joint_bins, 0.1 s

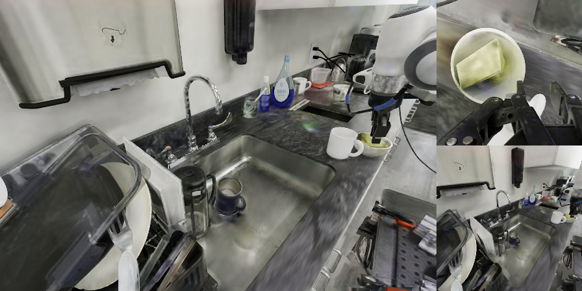R joints -13 -25 -22 -162 -32 135 -23, 270 -227 105, -12 -18 -98, -21 96 -16, 34. Camera 313 523 453, 52 -67 -53, -80 -60 -4

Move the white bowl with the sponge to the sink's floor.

125 138 126 128 123 137 131 97
